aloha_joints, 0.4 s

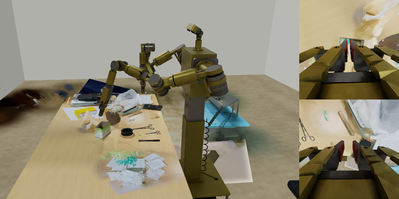R joints -33 78 -149 118 69 -123 -93, 361 -248 198, 0 0 -100, 8 -100 0, 21. L joints -159 -109 145 -38 -33 83 -29, 675 121 167, 31 -4 -95, -31 -95 -6, 6. Camera 527 1774 862, -10 -93 -34, -99 11 0
[-2.781, -1.901, 2.528, -0.665, -0.581, 1.457, -0.504, 0.07, -0.572, 1.369, -2.608, 2.066, 1.201, -2.150, -1.623, 0.26]

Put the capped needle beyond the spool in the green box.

[-2.633, -1.902, 2.580, -0.606, -0.512, 1.285, -0.512, 0.03, -0.572, 1.369, -2.608, 2.066, 1.201, -2.150, -1.623, 0.29]
